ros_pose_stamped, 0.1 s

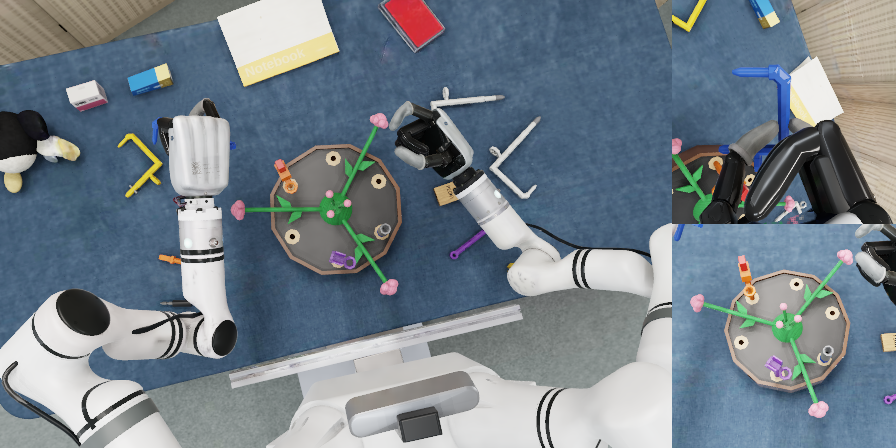R 399 -96 280, 7 68 73, 100 -2 -7, 27, tips -21 100 117, -37 124 138, -30 83 79, -44 83 63, -60 81 54. L 492 194 282, 60 -6 -80, 72 -41 56, 9, tips 15 101 114, 41 112 136, 32 81 77, 43 81 61, 56 86 48. Camera 225 42 1008, 10 -2 -99, -24 -97 0
right_pose: {position: {x: 0.3990, y: -0.0955, z: 0.2802}, orientation: {x: -0.287, y: -0.234, z: -0.654, w: 0.659}}
right_gripper: {position: 0.0274}
right_thumb: {thumb_x: -0.0213, thumb_y: 0.1001, thumb_z: 0.1173}
right_index: {index_x: -0.0373, index_y: 0.1242, index_z: 0.1383}
right_middle: {middle_x: -0.0305, middle_y: 0.0827, middle_z: 0.0791}
right_ring: {ring_x: -0.0442, ring_y: 0.0834, ring_z: 0.0632}
right_little: {little_x: -0.0602, little_y: 0.0810, little_z: 0.0540}
left_pose: {position: {x: 0.4918, y: 0.1937, z: 0.2824}, orientation: {x: 0.802, y: 0.507, z: 0.250, w: 0.193}}
left_gripper: {position: 0.0087}
left_thumb: {thumb_x: 0.0145, thumb_y: 0.1009, thumb_z: 0.1139}
left_index: {index_x: 0.0415, index_y: 0.1118, index_z: 0.1362}
left_middle: {middle_x: 0.0316, middle_y: 0.0805, middle_z: 0.0767}
left_ring: {ring_x: 0.0428, ring_y: 0.0807, ring_z: 0.0613}
left_little: {little_x: 0.0560, little_y: 0.0860, little_z: 0.0483}

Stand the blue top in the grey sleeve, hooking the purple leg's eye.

right_pose: {position: {x: 0.3989, y: -0.0953, z: 0.2804}, orientation: {x: -0.287, y: -0.234, z: -0.654, w: 0.659}}
right_gripper: {position: 0.0243}
right_thumb: {thumb_x: -0.0214, thumb_y: 0.1000, thumb_z: 0.1175}
right_index: {index_x: -0.0374, index_y: 0.1249, index_z: 0.1384}
left_pose: {position: {x: 0.4825, y: 0.1637, z: 0.2905}, orientation: {x: 0.810, y: 0.471, z: 0.286, w: 0.201}}
left_gripper: {position: 0.0000}
left_thumb: {thumb_x: 0.0146, thumb_y: 0.1009, thumb_z: 0.1141}
left_index: {index_x: 0.0415, index_y: 0.1117, index_z: 0.1361}
